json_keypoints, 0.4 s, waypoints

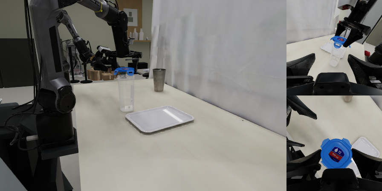R 282 -51 202, 21 30 -93, 81 -59 -1, 88. L 250 68 186, 51 -82 -26, -82 -56 15, 98. Camera 48 -833 323, 36 88 -29, 93 -38 0
{"right": {"points": [256.5, -87.4, 314.0, 238.4, -19.2, 203.0, 325.2, -82.9, 202.0]}, "left": {"points": [188.1, 165.8, 216.6, 201.3, 34.5, 194.2, 298.1, 100.6, 177.0]}}

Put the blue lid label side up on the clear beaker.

{"right": {"points": [256.4, -87.5, 314.1, 240.4, -20.5, 203.1, 323.4, -81.4, 202.2]}, "left": {"points": [210.3, 170.3, 207.4, 191.5, 41.4, 175.7, 304.0, 81.2, 172.0]}}
